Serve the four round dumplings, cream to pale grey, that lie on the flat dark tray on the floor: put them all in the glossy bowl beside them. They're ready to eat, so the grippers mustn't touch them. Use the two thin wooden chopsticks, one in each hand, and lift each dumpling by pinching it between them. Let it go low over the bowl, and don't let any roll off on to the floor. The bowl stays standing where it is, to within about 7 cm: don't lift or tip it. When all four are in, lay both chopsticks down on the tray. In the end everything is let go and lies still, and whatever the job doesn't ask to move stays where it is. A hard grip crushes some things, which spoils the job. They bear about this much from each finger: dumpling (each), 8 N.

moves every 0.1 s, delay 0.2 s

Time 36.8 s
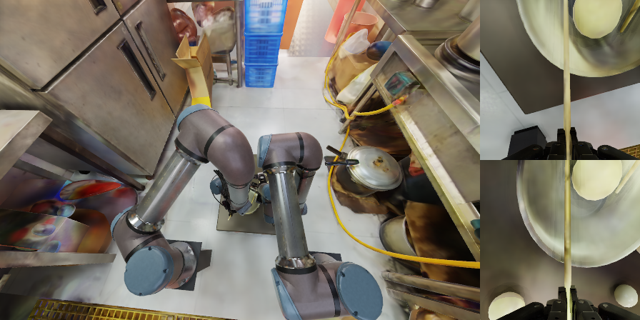C561 R520758348490589544409474532006 L474750298487580441593489464007

hold
R500494501 L503494502
R501488501 L504488504
R508475502500504499494 L510475513501504499493
R516464503499507499494 L515464523502507499493
R536458506497516498494 L524459542505515498493
R553455508495523497494 L532457559508522497493
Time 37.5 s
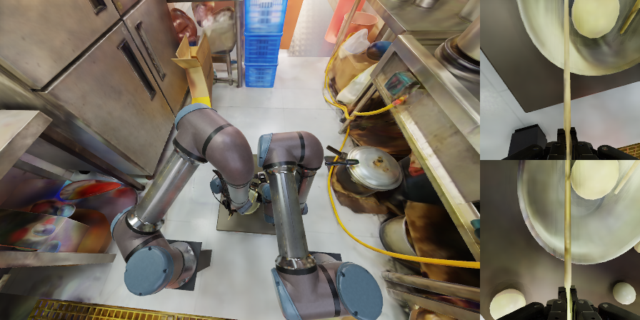C561 R520756348491589544409474533006 L475748299486580441593489464007

R571461509493530496494 L539465574511529495493
R583468510492535496494 L544473584513534494493
R591478511491539496494 L547484590513537492493
R596485511490541497494 L548493593513539491493
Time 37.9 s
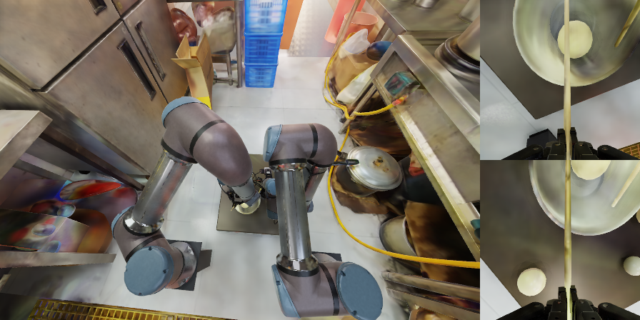C561 R532746350500591542416478549006 L482739311479583448585489449007

R597493511490541497494 L549503593513539490493
R597498512490541498494 L548510593512539490493
R590503511490538499494 L545517586511537490493
R583506510491535500494 L542520580509534490493
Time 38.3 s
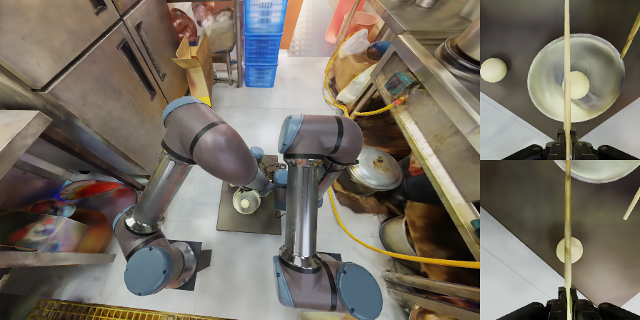C561 R554742353515594531436485576006 L493736333472590466564491424007

R569509509492529500494 L536522567508528491493
R558511507494524500494 L530523556506524492493
R542512506495518500494 L521521541504517494493
R530512504497512500494 L515519529503512496493
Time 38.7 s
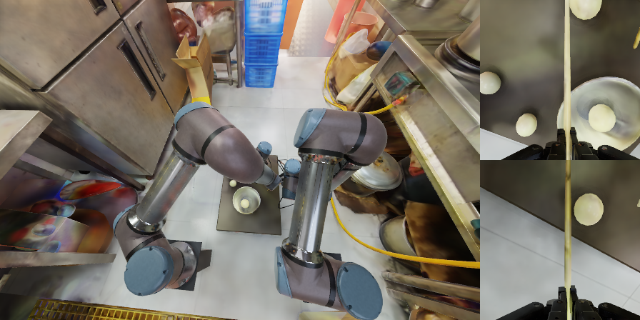C561 R574743355523596518461492592006 L503741353472594482539493408007

R518510502498508500494 L509514518502507498493
R510508501499504500494 L506509510501504499493
R506505500 L503505506
R503503500 L502502503
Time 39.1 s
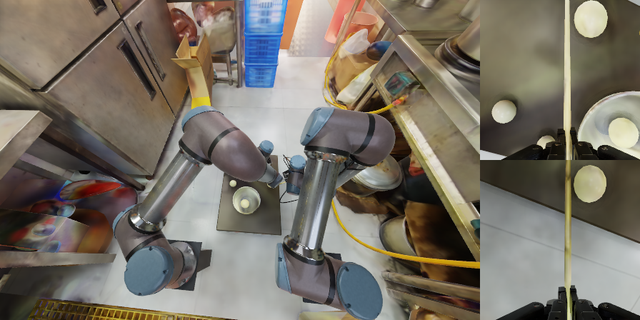C561 R582746357525596512472495596006 L507746361474596487527495404007

R502502500 L501501502
hold
hold
hold
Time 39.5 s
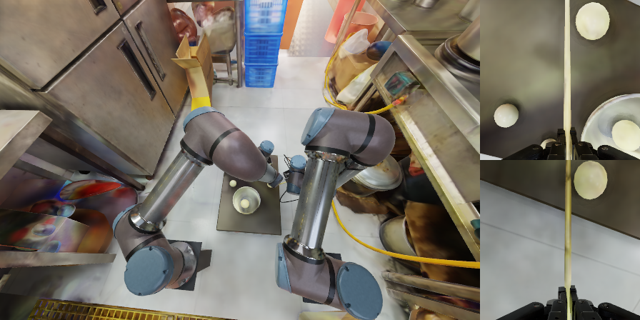C561 R583747357525596512474495596006 L508747362474596488526495404007

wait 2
R499506501 L500508498
R499513501 L500516496
R499526501 L501529495
R499537501 L502540495
R499543502 L502545495
R499546502 L502547495
R499541503 L502542494
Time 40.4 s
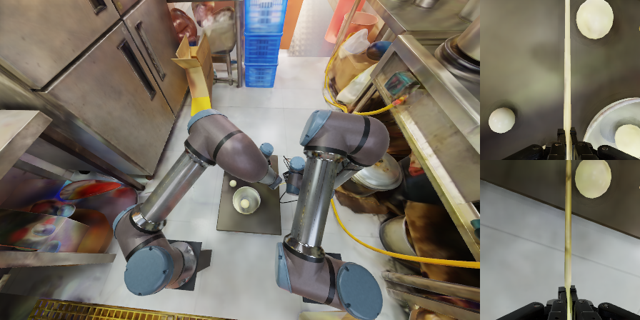C561 R584752357525596512474495596006 L508753361474596488526495404007

R498535504 L502536494
R497526507 L503526491
R496518510 L504518489
R496511512 L504511488
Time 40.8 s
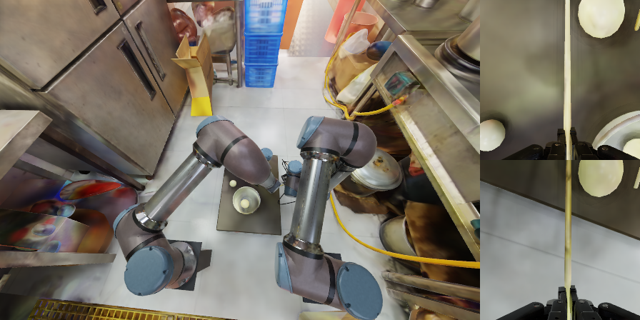C561 R584762357525596512474495596006 L508763360474596488526495404007

R496506512 L504506487
R497503511 L503503488
R497502509 L502502490
R498498506 L502499493
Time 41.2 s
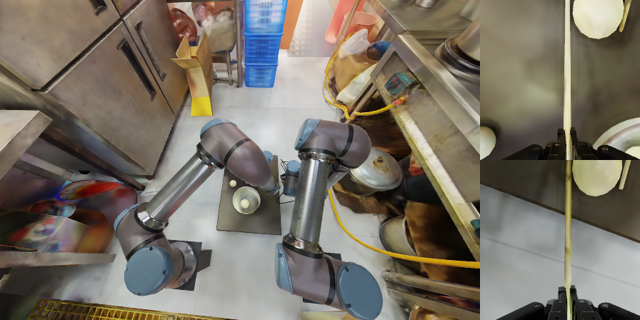C561 R583766360525596512474495596006 L509766357474596488526495404007

R498495503 L501495495
R499488502 L501488496
R499480502 L501480498
R499474501 L502473499
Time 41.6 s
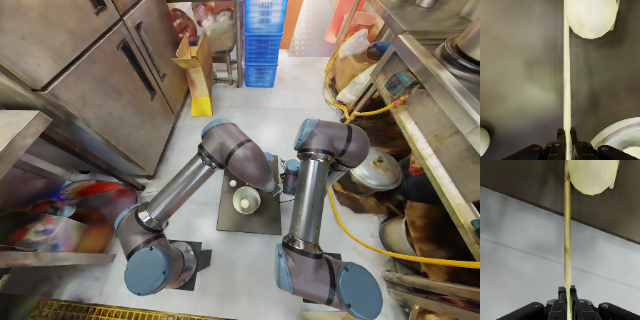C561 R582766362525596512474495596006 L509766356474596488526495404007

R499470501 L502470499
R499474501 L502473499
R499478501 L501478499
R499485501 L501484499
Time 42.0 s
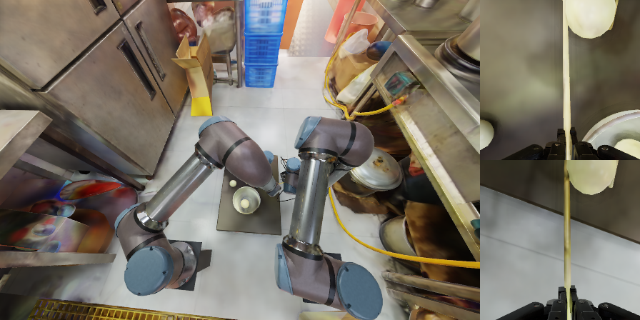C561 R582761362525596512474495596006 L509761355474596488526495404007

R500490501 L501490499
R500494501 L501494499
R500496501 L501496499
R500497501 L501497499
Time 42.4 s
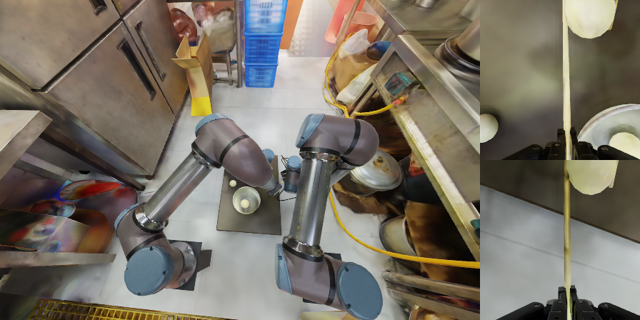C561 R582757362525596512474495596006 L509757355474596488526495404007

R499497500 L501498499
R499498500 L502498499
L501499499
L501499500
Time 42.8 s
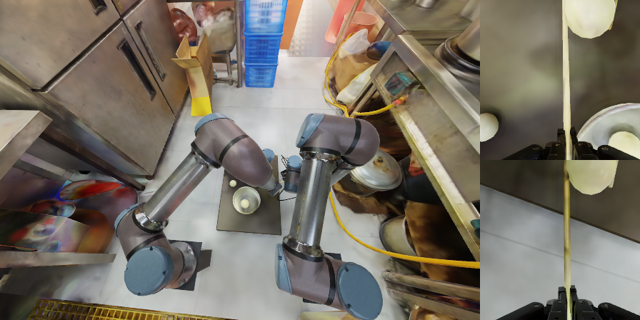C561 R582756362525596512474495596006 L509757355474596488526495404007

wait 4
R499494500 L498495498
R497489499 L497490497
R488476498502496499494 L490478488500496500493
R480466496504493498494 L483469480500493501493
R467457496507486496494 L474463466499487502493
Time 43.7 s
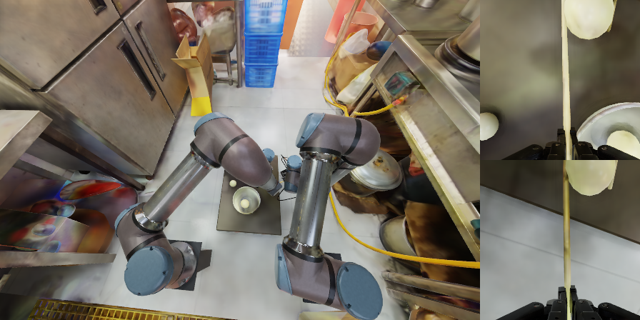C561 R582755362525596512473495596006 L509755355474596488526495404007

R457452496510481494494 L468460456499483502493
R449453495513477493494 L465463448498480502493
R444456495514474493494 L463467444498478502493
R442462494515472493494 L464473443498477503493
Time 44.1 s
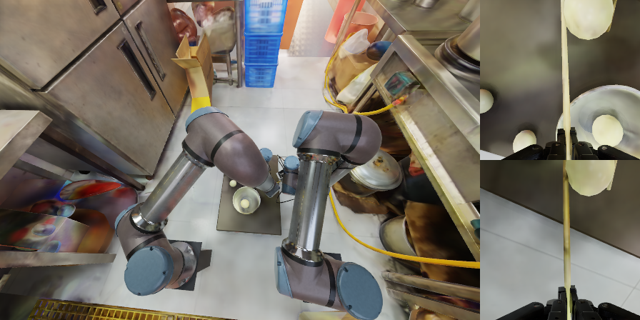C561 R575745361526594520464491593006 L504747348474596485535495406007

R441467494515472494494 L466479443497476503493
R440474493516471495494 L468485445497476503493
R439480492515471495494 L470490446497476502493
R438487490515471496493 L472496447497476502493
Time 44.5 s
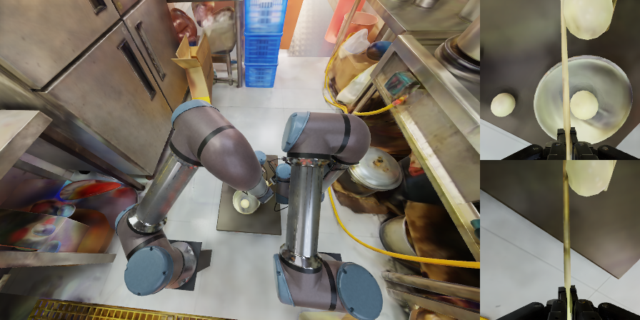C561 R561736360525589537444483581006 L495740334476595479552494415007

R438492489515471497493 L474501448497476502493
R439501488515472498493 L476510451497477502493
R441509487515472498493 L478516453498477502493
R447521487513475499493 L481527459498480502493
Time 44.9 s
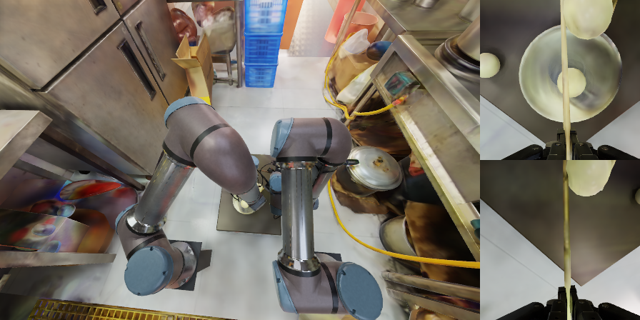C561 R546732358517583554425475562006 L488739321479594472568493427008

R452530488512477499493 L482537463498482502493
R464536490509483499493 L486541472498486501493
R474539492506487499493 L490543480498490501493
R483535494504492500493 L493536487499494500493
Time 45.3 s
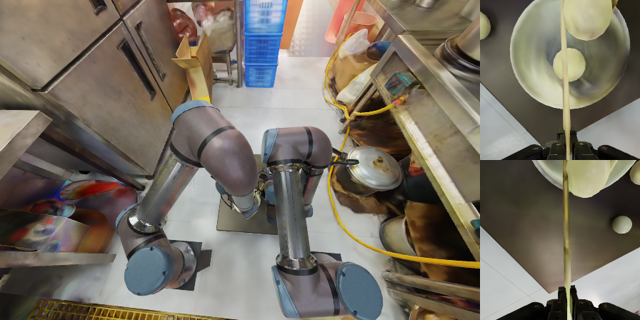C561 R533735356505575565414470541006 L484744311483593467580493440008

R490529496502495500493 L495530492499496500493
R497521496 L495520498
R502513495 L494513501
R506508494 L492508504
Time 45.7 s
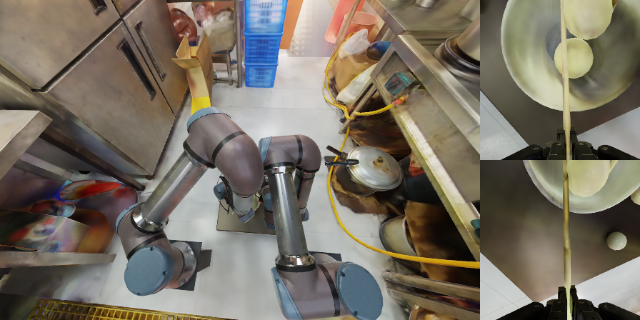C561 R528743354500573569411469533006 L482753307485592464584492446008

R510505493 L490504506
R509503494 L491503506
R507503494 L493502504
R504502496 L495502503
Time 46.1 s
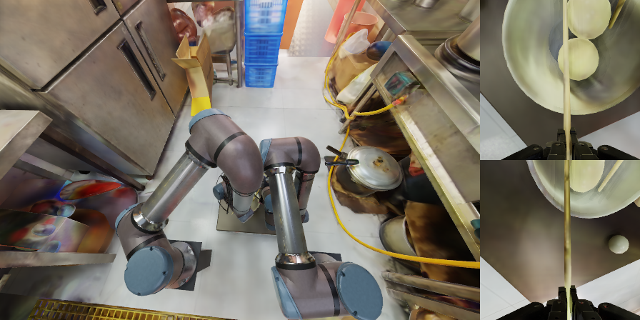C561 R529745354499572569411468532006 L480755308486592464584492446007

R502502497 L497502501
R501502497 L498501501
R501502498 L498501501
R501502498
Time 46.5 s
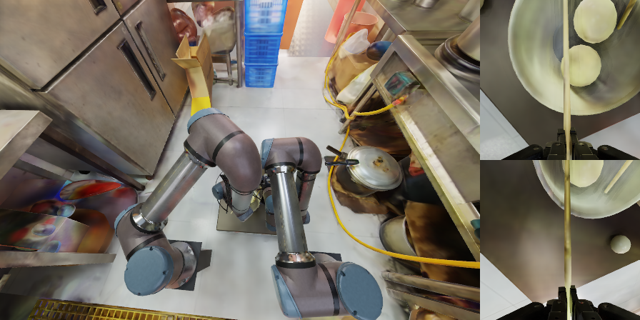C561 R530745353499572569411468532006 L479755309486592464584492446007

R501502499
hold
hold
hold
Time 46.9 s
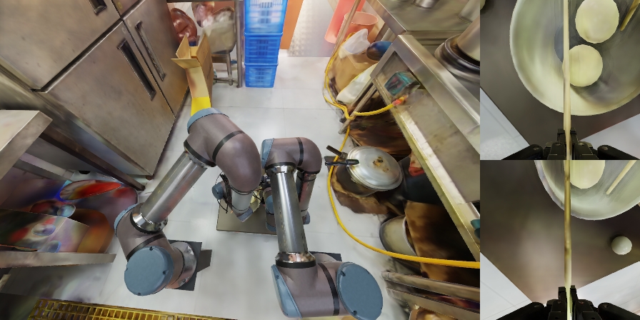C561 R530746352499572569411469532006 L479755309486592464584492446007

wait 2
R499493501 L500493500
R499485501 L500486500
R494469507497503500494 L492470507501501500493
R490456512494505500494 L485455514501502499493
R478455525487510500494 L465451530502504498493
R468459536481514500494 L449452545502506497493
R459476546476517500494 L433464557502508495493
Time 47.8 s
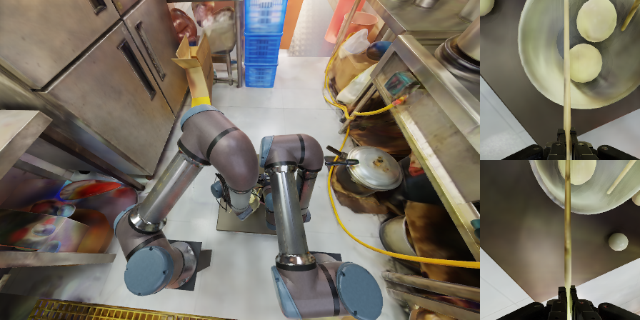C561 R529741354500574567411469534006 L477750310485592465584492446007

R452491553472519500494 L423477566503509495493
R451507553472518500494 L422491566503509495493
R452518552472517500494 L425501565503508495493
R458525545476514500494 L435510556502507496493
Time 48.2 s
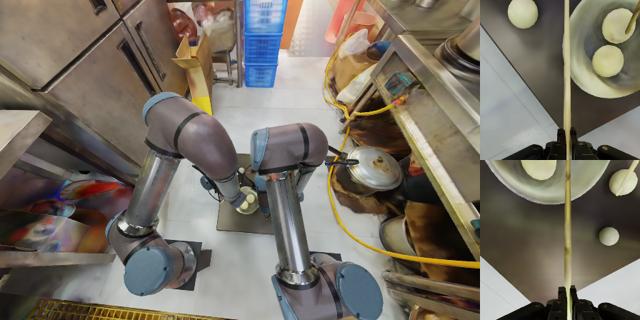C561 R521735364508586551417477551006 L463741323486593467580491441007

R464529539480512500494 L445515547502506496493
R474527528485508500494 L459518533501504497493
R482526519490506500494 L472518523501503498493
R489518511494503500494 L483513514
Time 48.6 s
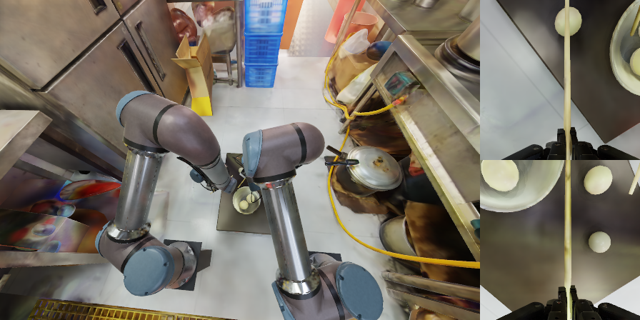C561 R510741375513594531424489564006 L447742337488595470576489436007

R494512506497502500494 L491509508
R496506503 L495505504
R498503501 L498502502
hold
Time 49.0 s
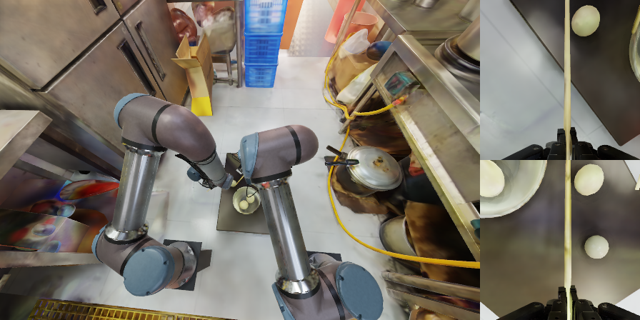C561 R507746379514596524427494568006 L441746341489595470574488434007

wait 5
R500507501 L501509499
R500515501 L502517498
R500528501 L503530497
R499538501 L503540497
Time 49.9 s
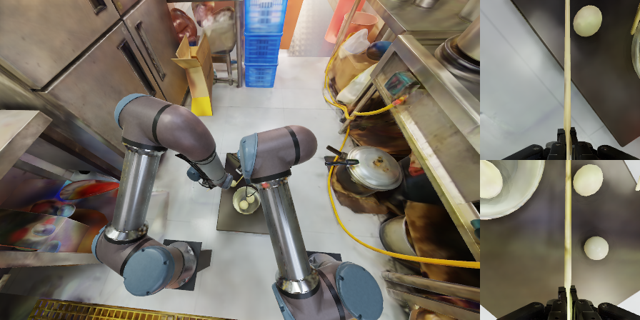C561 R507747379514596523427494568006 L441747342489595471574488434007

R499544501 L503545496
R498546502 L504547496
R498541503 L504542496
R497535503 L505536496
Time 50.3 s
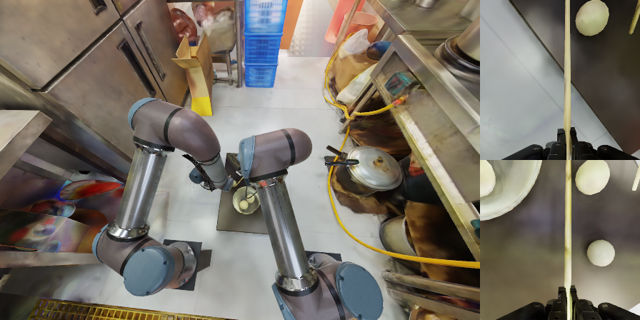C561 R506755379514596523427494568006 L442755341489595471574489434007

R495526506 L507526494
R492518508 L508518492
R491511509 L509511491
R491506509 L510506490
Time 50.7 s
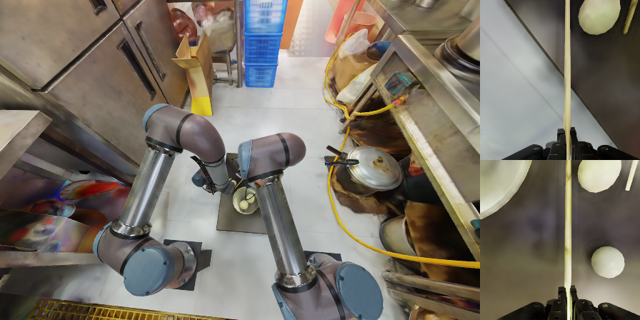C561 R506764380514596523427494568006 L443764340489595471574489434007

R492503507 L509503491
R494502506 L507502492
R496499504 L504499494
R497496503 L503496496
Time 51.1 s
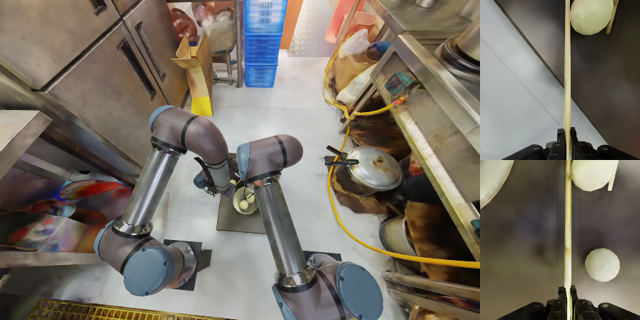C561 R504766382514596524427494568006 L445766338489595471574489434007

R498488502 L502488497
R499480501 L501481498
R499473502 L501474499
R500470501 L501471499
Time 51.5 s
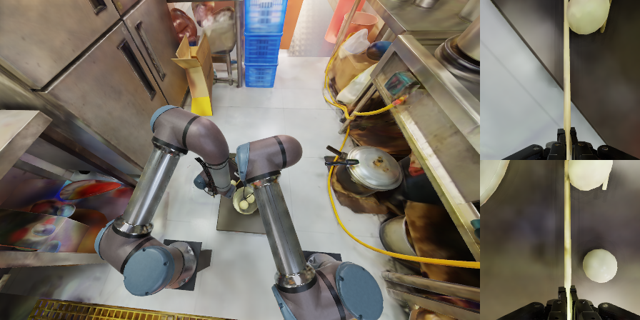C561 R503766382514596523427494568006 L445765337489595471574489434007

R500473501 L501474499
R500478501 L501478499
R500484500 L501485499
R500490500 L501490499
